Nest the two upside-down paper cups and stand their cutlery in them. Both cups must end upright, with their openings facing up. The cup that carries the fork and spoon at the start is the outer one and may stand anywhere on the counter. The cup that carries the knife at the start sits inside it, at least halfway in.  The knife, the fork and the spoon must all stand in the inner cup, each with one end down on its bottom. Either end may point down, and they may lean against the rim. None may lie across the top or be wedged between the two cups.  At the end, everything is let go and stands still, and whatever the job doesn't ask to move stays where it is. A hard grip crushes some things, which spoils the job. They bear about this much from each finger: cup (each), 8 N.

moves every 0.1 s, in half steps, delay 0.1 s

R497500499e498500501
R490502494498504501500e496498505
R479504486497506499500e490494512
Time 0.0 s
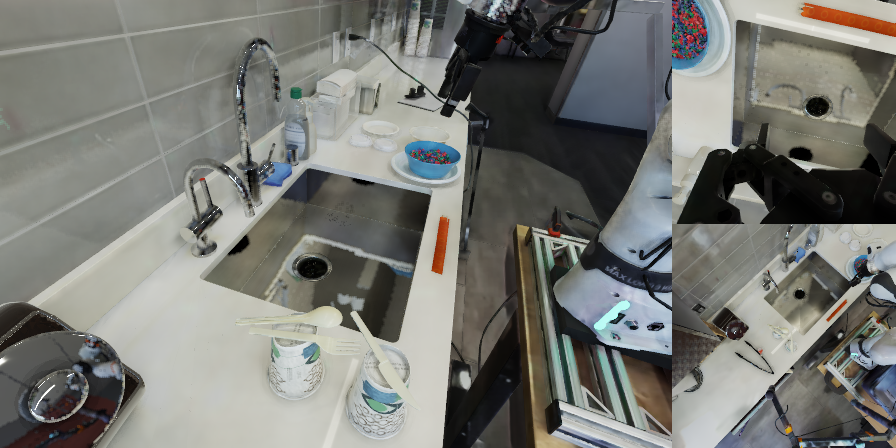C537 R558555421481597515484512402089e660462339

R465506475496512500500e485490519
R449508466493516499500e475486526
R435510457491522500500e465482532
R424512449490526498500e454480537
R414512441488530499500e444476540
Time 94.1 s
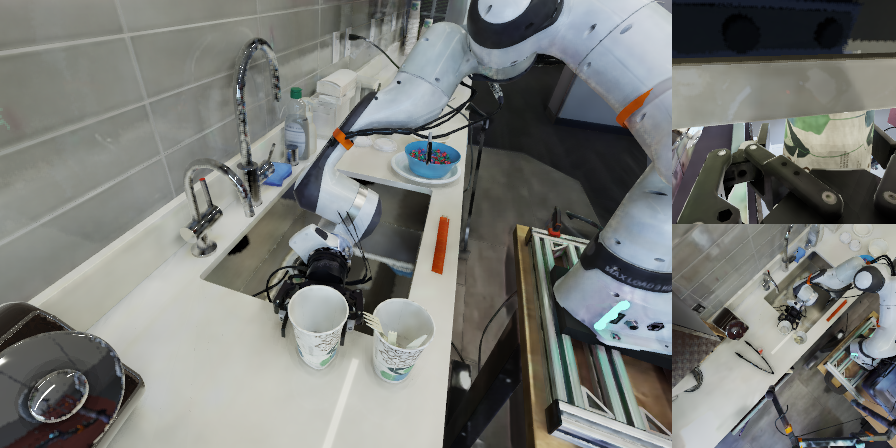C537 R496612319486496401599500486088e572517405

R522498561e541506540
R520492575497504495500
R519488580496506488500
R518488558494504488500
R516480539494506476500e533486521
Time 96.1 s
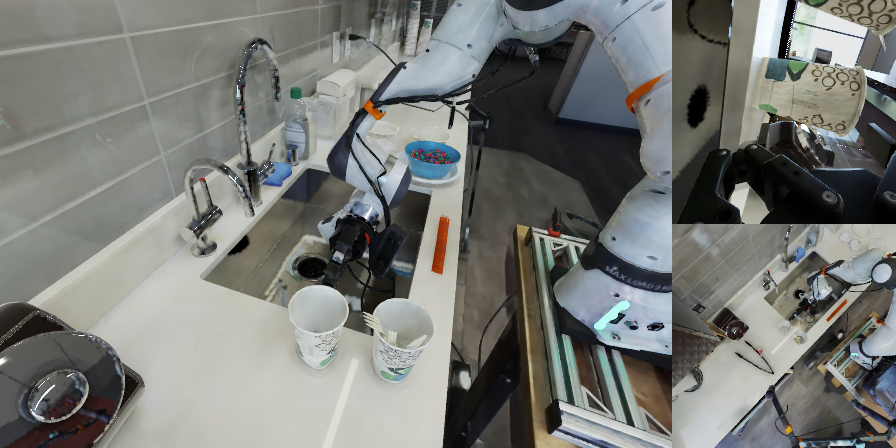C537 R499609340465505406507401492088e583503408

R506482504449510360500
R506482504460508390500
R505482502458508387500
R505482502451510374500
R536464500457514390500
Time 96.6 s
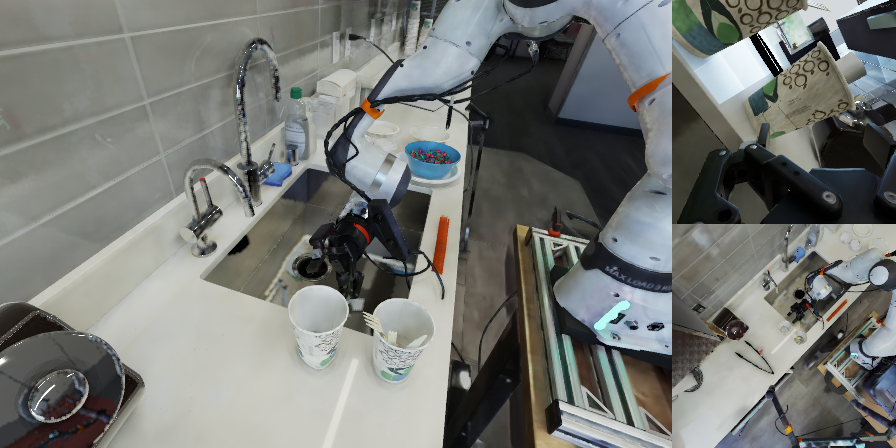C537 R499609340466505406438424518088e582499405

R563446497466518412500
R587436494477520433500
R600430494482520447500
R597432495486520455500
R600440494486520460500
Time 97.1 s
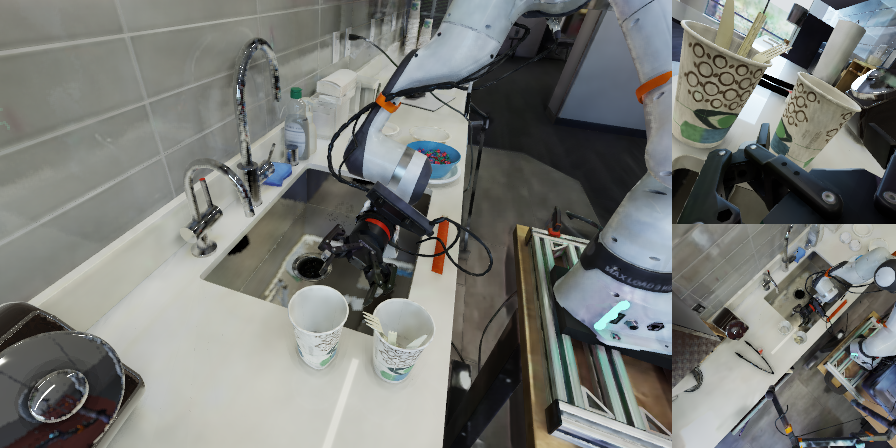C537 R510602338461506408415459534088e586490401

R600448489486522460500
R593454488487522462500
R590472483484522461500
R582486485485522463500
R573496485484522465500
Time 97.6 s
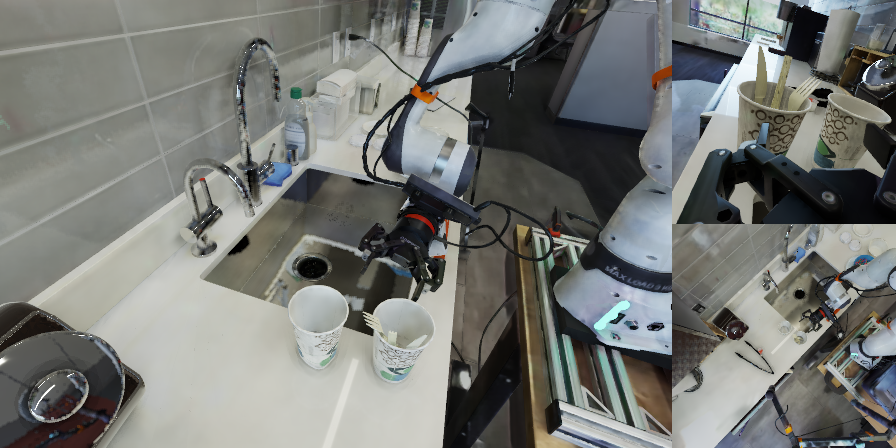C537 R527599334455508411412479543088e593479396

R550496492488518472500
R531508500491518478500e502488486
R516516505492516480500
R508520507493514481500
R504522503492512484500
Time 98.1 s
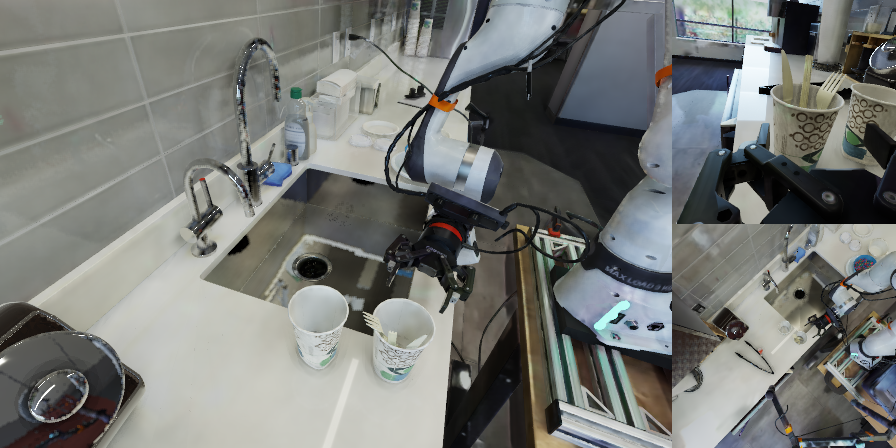C537 R534601332450509414414490549088e594478396

R503524501492512484500
R502526499493510486500
R501526502494510485500
R499526503494510485500
R497524504495510487500
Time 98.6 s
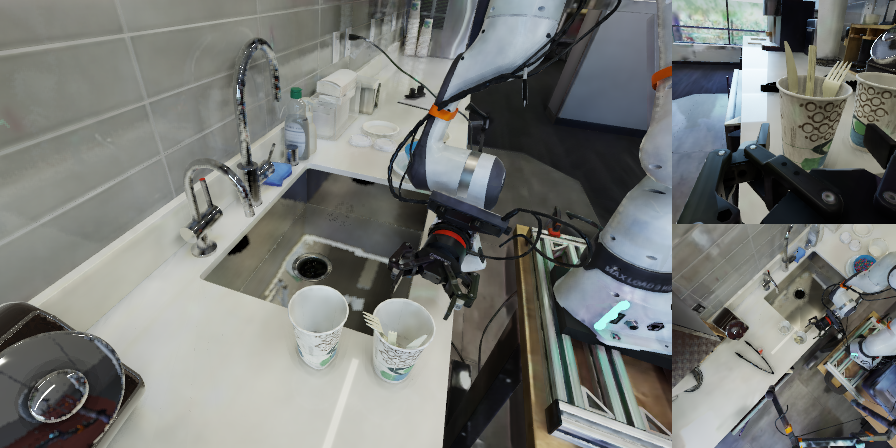C537 R536604331449509415414495551088e593481398

R496518505496510488500
R495514507497508490500
R493510508498508492500
R491508509498508492500
R491508509498508492500
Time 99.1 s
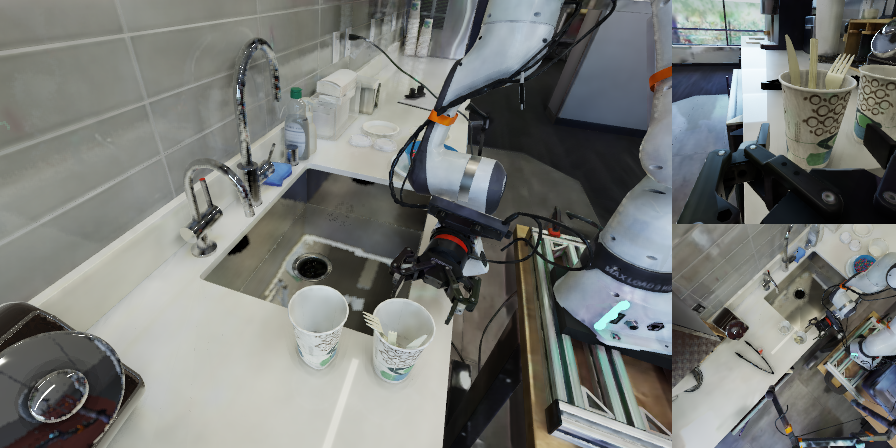C537 R536606330448509415415497552088e592482399

R491508509498508492500
R495506507499506494500
R497504504497504495500
hold
hold
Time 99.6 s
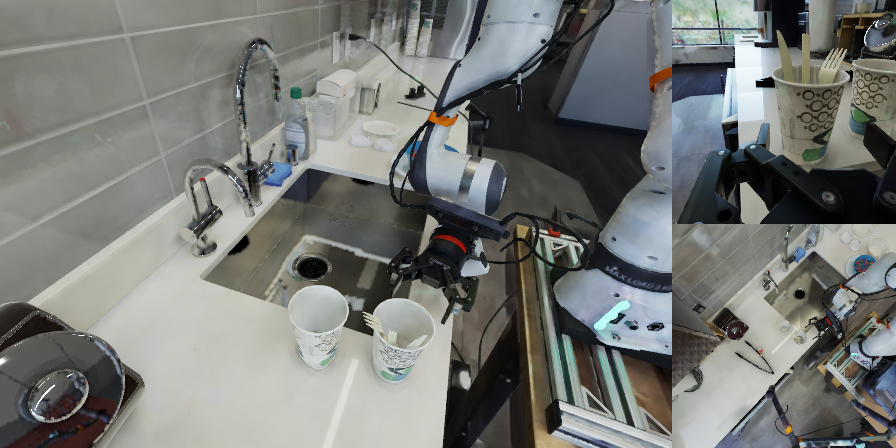C537 R535607331445510417416500555088e592482398

hold
hold
hold
R483510480
R465520457
R465522453
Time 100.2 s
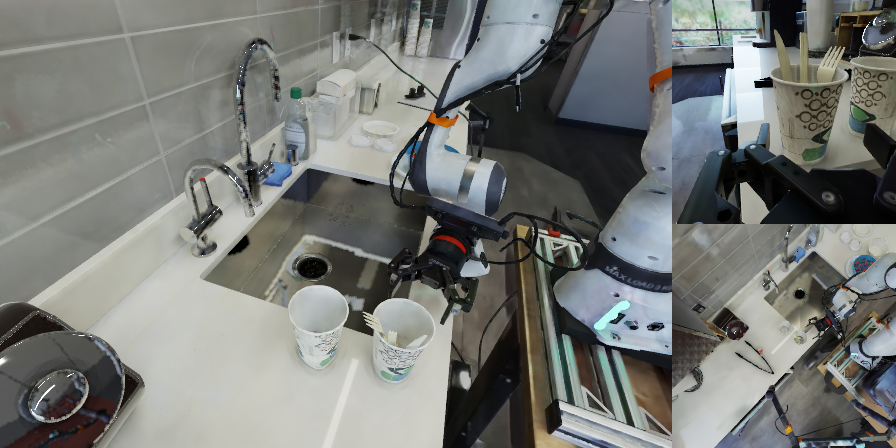C537 R534608330444510418417502556088e590483398

R456518435
R451512426503496505500
R456508437503498505500
R461506441505498504500
R465504448505498504500
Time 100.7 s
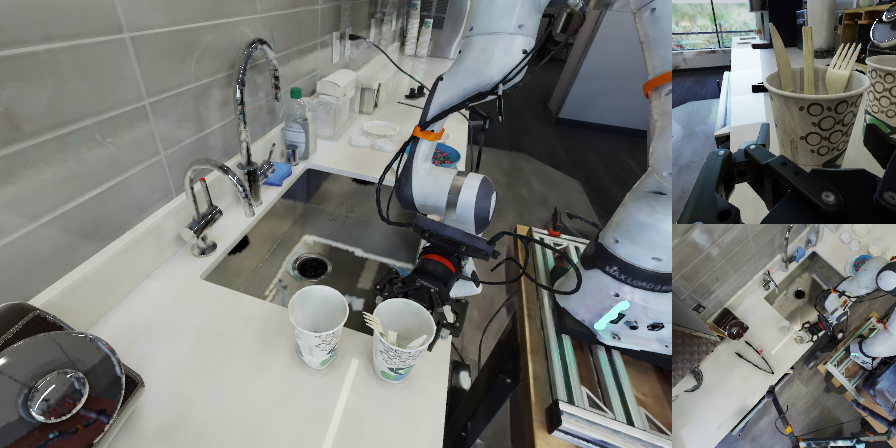C537 R527609318445510417417503555088e584487396

R474504466505498506493
R483502480505498506493
R489502492505500504495
R495502498503500505500
R495502498503500505500
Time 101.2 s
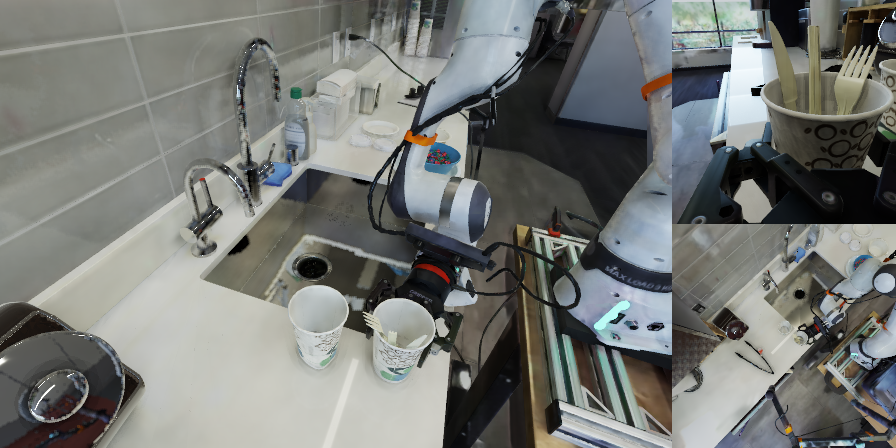C537 R524610314446510417416503555081e581488395

R496502497503500505500
R496502497
hold
hold
hold
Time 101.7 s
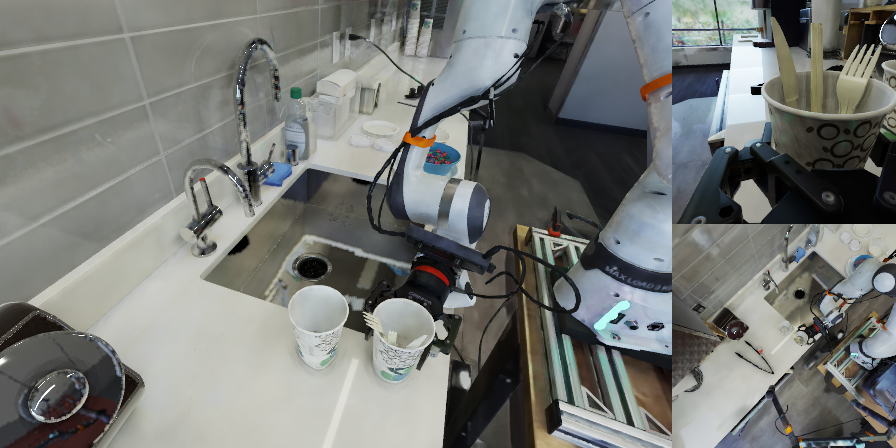C537 R523610314446510417416500554082e581489396

R510478506496500505500
R520460508490500507500
R522444507487500509500
R523432506483498511500
R522428504487496509500
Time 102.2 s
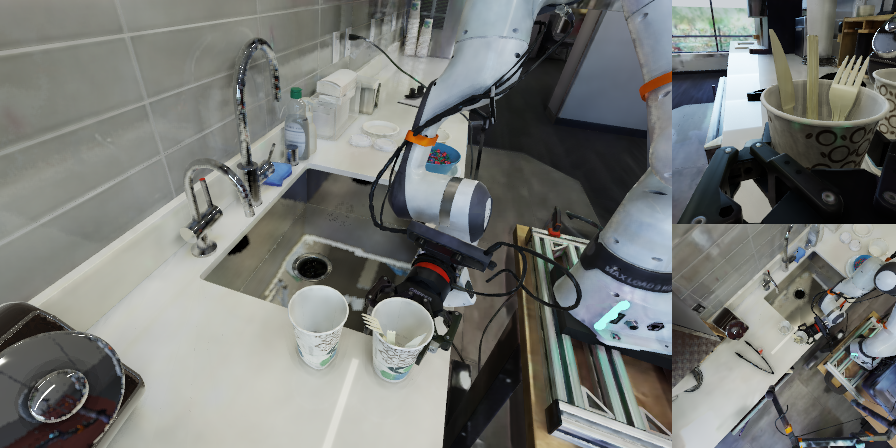C537 R523606315444505418417500557082e583488397

R519426502492496506500e529442465
R520412499495486503500e537416436
R519396497498476501500
R506380499499464498500
R492370502501454497500
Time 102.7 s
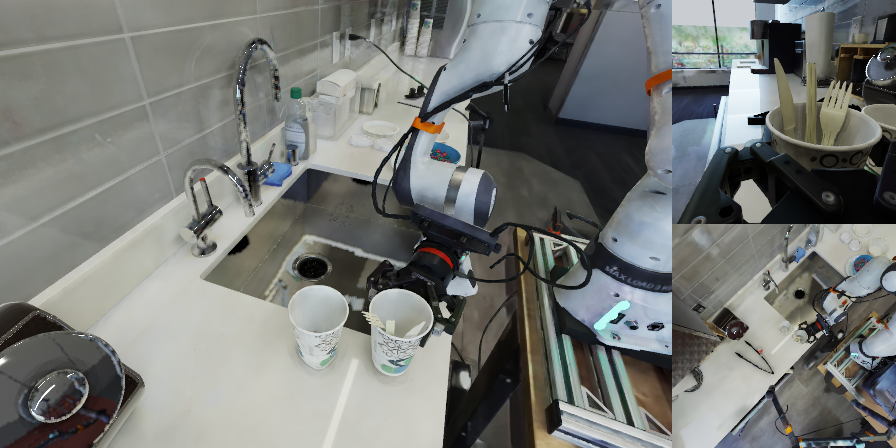C537 R522594316447498415415499553082e588481393

R491372500502450495500
R492378497504448494500
R494380496504446494500
R495382496504446494500
R502414495501460493500
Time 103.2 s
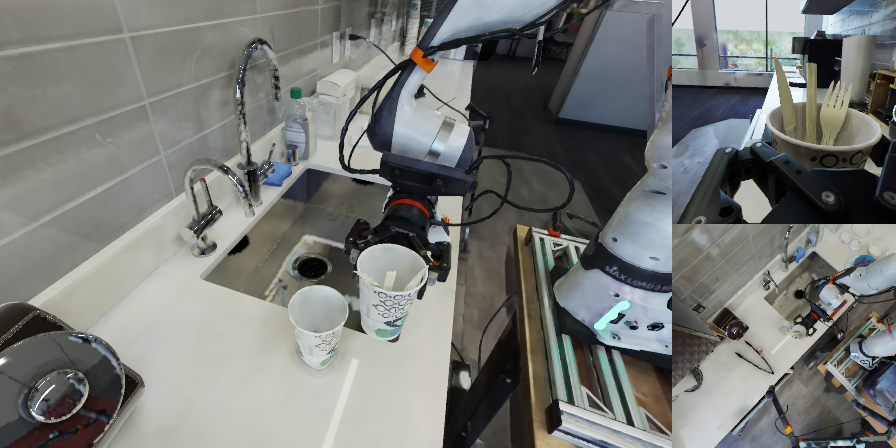C537 R517573317473498404404497527082e594470381

R508446494501474493500
R518474491501484493500
R525486492498488492500
R523486493498488492500
R523486493498488492500
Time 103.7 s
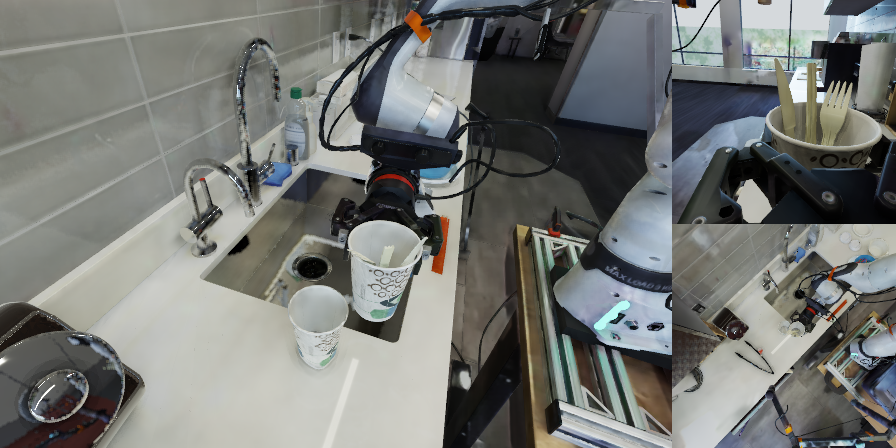C537 R516568316480499402402498520082e595467378

R518488495499492494500
R511492499501494497500
R505494502
hold
hold
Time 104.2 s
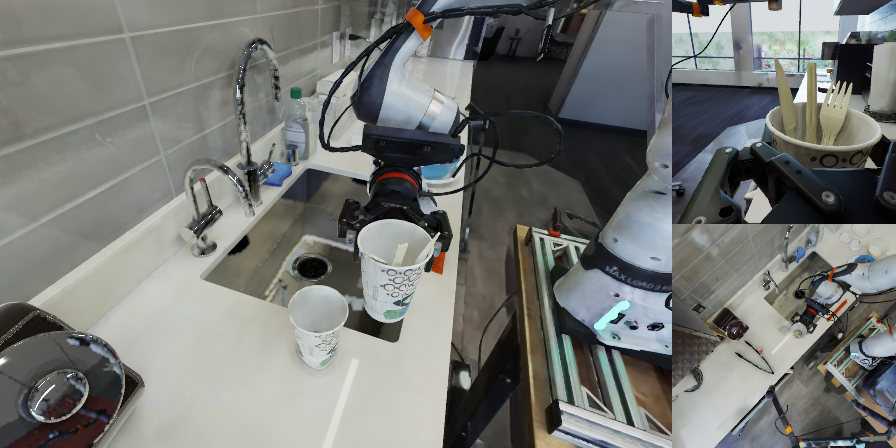C537 R519566316485499401401500515082e596467377

hold
hold
hold
hold
R472502503500488500500
R446504508500474500500
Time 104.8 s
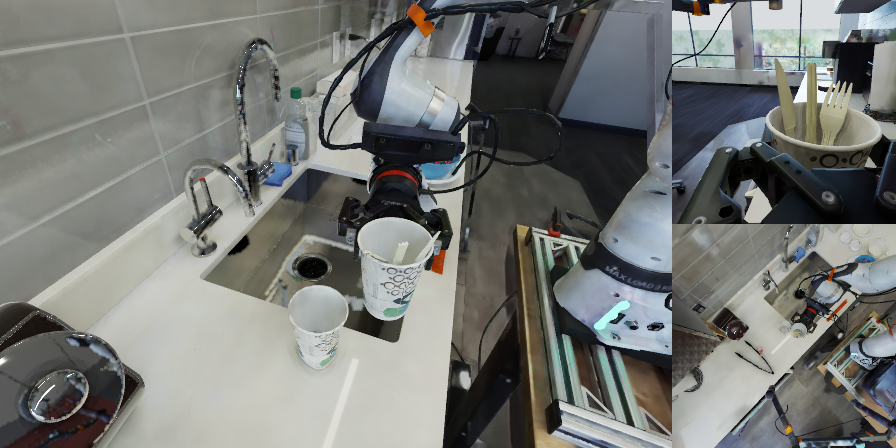C537 R519566316486501401401500514082e594468377

R415504510497464499500
R394506512496462500500
R411510510491472500500
R413514511490470498500
R416516512490468498500
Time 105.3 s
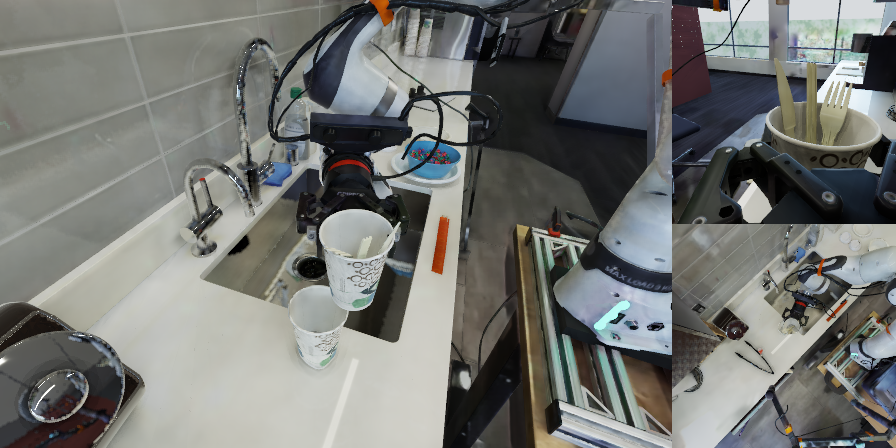C537 R506565317507504400400500493082e585476383

R431524511490474498500
R446534505491486500500
R464554500491494500500
R477566498491498500500
R482576500493500499500
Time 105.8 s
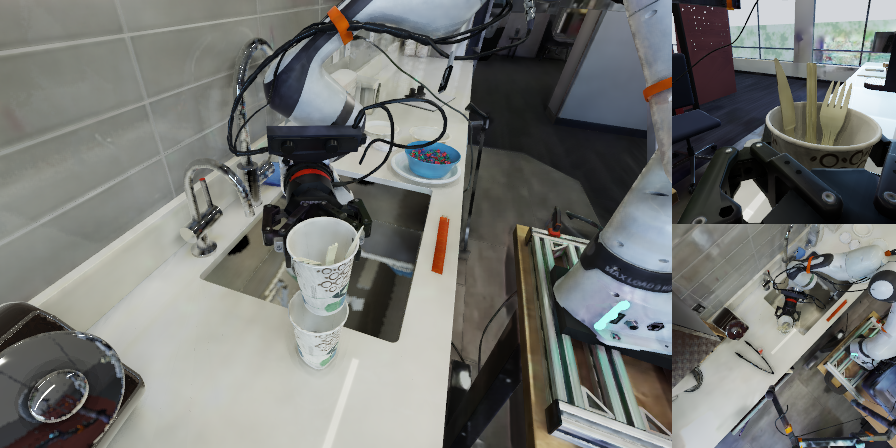C537 R499572319518502402402502482082e575488388

R481584498494500501500
R482566496496502505500
R481564494495502507500
R481560494496502506500
R481558494497502508500
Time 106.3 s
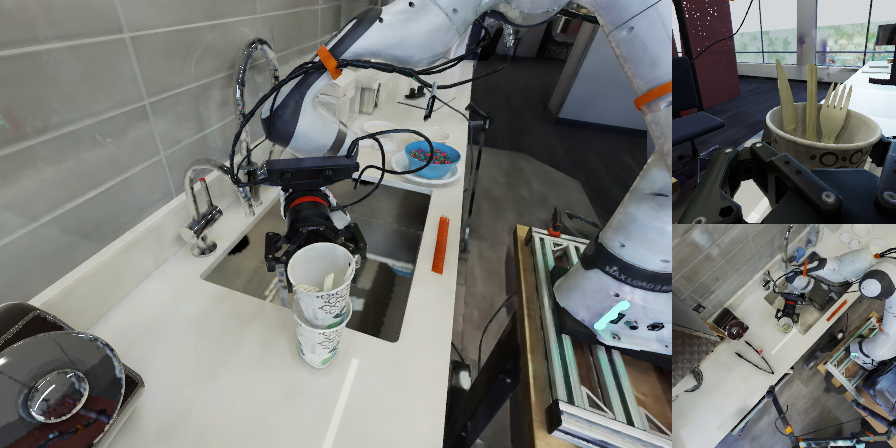C537 R499582319520500402402504480082e570497391

R483546493497504508500
R483542493497504508500
R486538494497504508500
R486536494497504508500
R486536494497502508500
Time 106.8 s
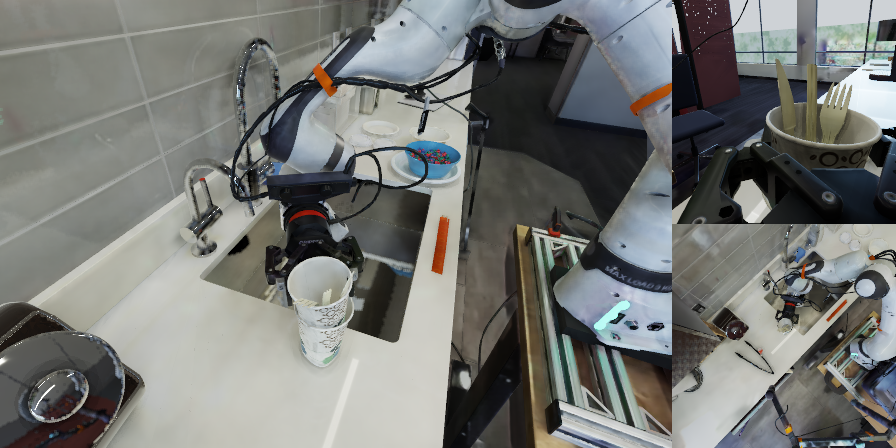C537 R499588319519500402402504481082e568501392

R486536494499502507500
R485536492499502507500
R485530492497504508500
R487524493497504508507
R492520493497504508507
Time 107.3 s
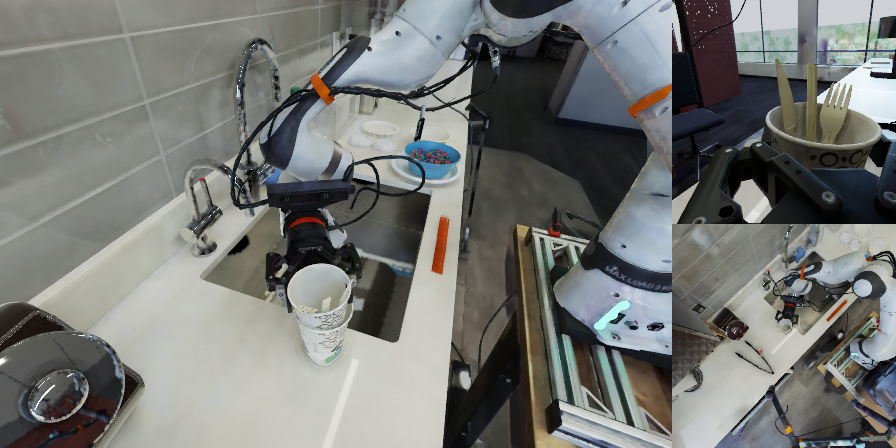C537 R499591319520500402402504480083e567503392

R491518496499504507505
R490516494499504507500
R490514494499504507500
R490514494499504507500
R490514494499504507500
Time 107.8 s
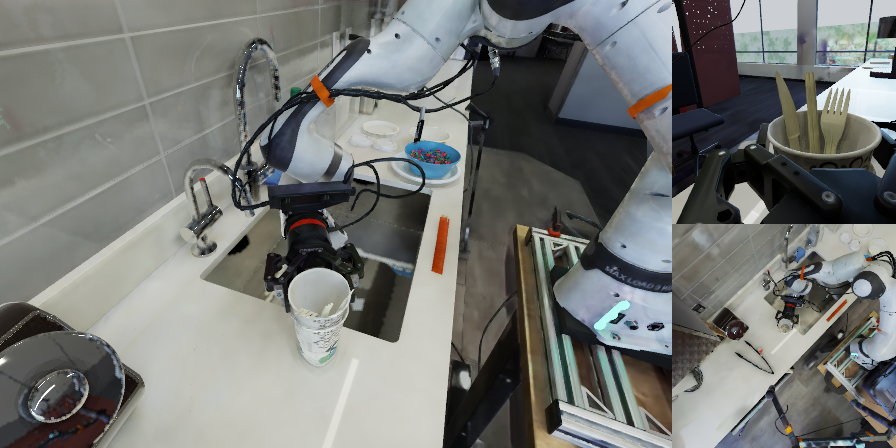C537 R499592319519500402402503481089e567504392

R492512493498502505500
R494508492
R495504494
R494500496
R495496498
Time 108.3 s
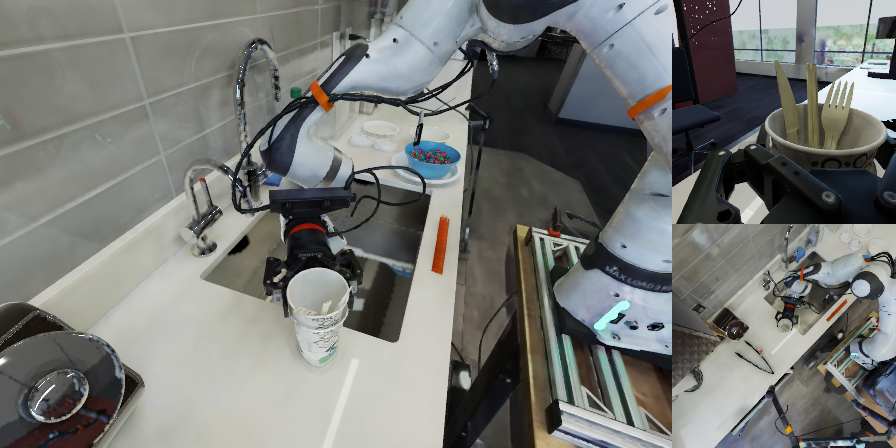C537 R498594319519500402402501481089e566505392

R496494500
R497494499
R500496500
R500496500
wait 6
R496496545499510498500e518496522
R490496624499528498500e550490558
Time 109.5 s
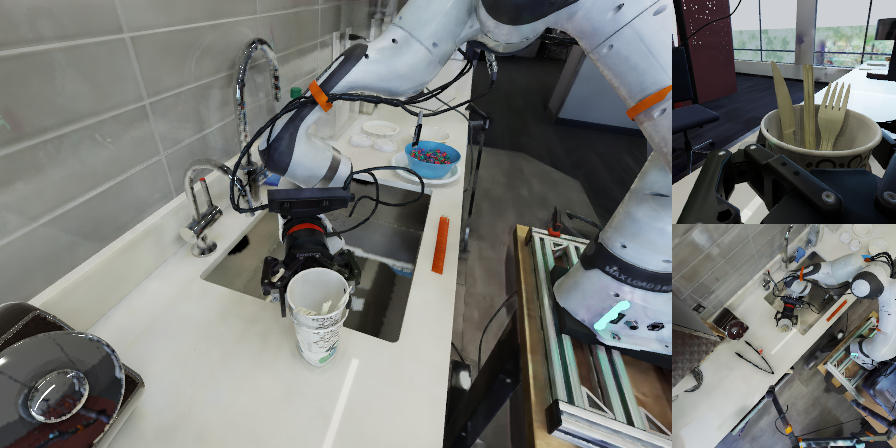C537 R498594319518500402402500482089e568505394

R489496663499536498500e567488574
R496494637499530498500e558488560
R505494580499518498500
R511494517
R510494479
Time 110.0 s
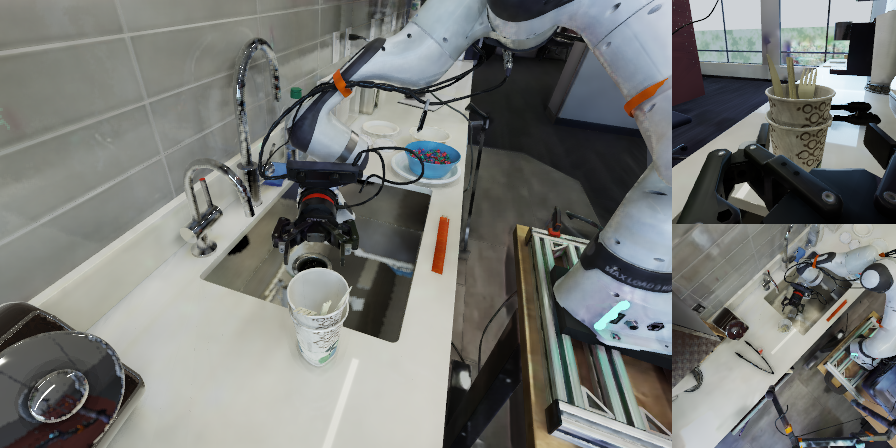C537 R495594343500499400400501500089e575505403

R509494469
R507498478
R506500490
R505500502
R505500509
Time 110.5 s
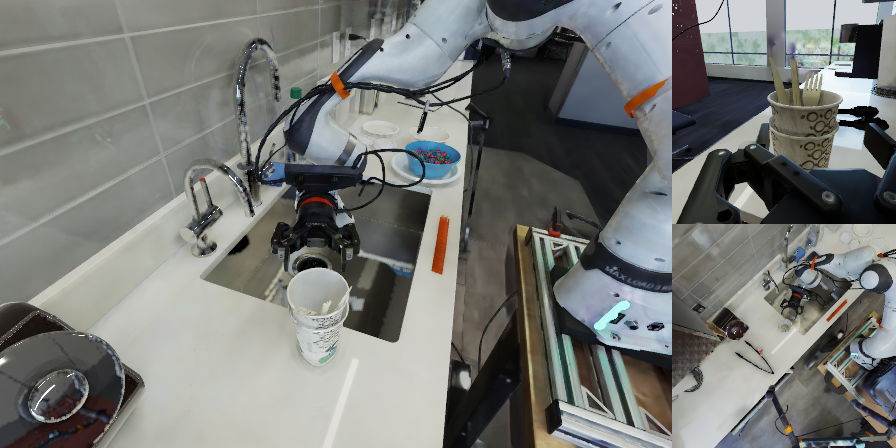C537 R496593338504499400400501496089e574505402

R504500512
R502500508
R502498504
hold
hold
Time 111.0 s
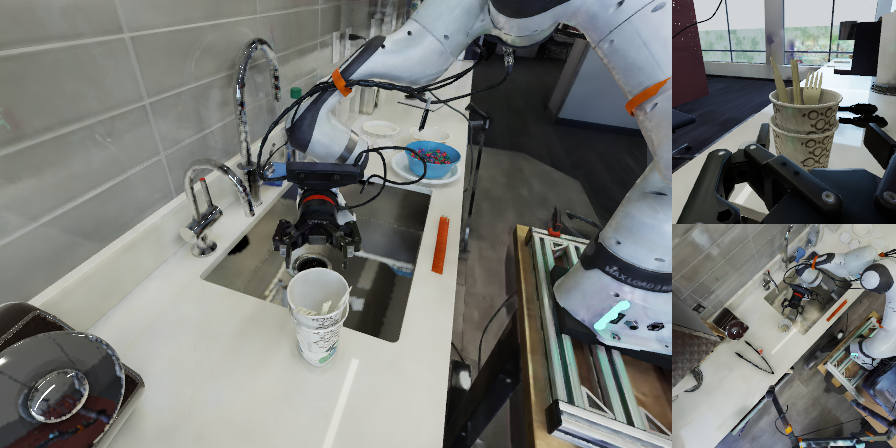C537 R496593340503500400400501497089e575504402

hold
hold
hold
hold
hold
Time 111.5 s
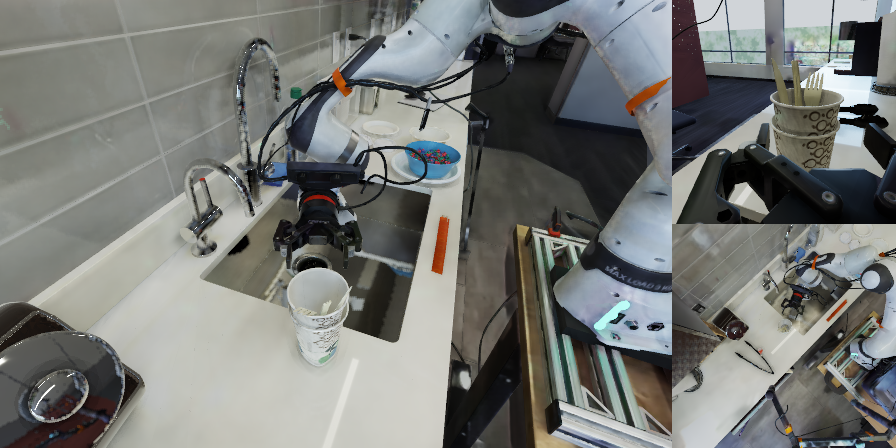C537 R496593339503500400400501497089e575504402

hold
hold
hold
hold
hold
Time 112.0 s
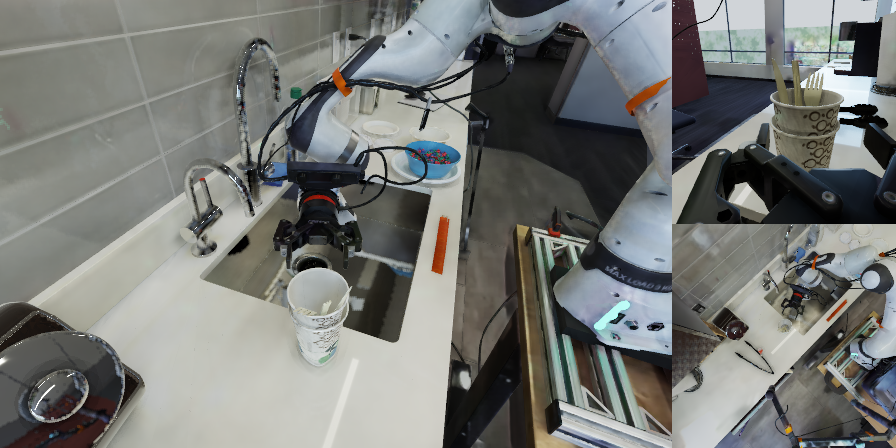C537 R496593339503500400400501497089e575504402

hold
hold
hold
hold
hold
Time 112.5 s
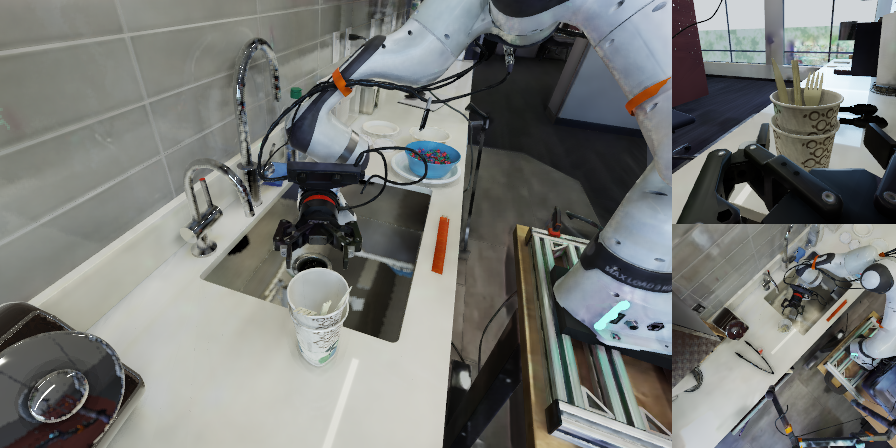C537 R496593340503500400400501497089e575504402

done
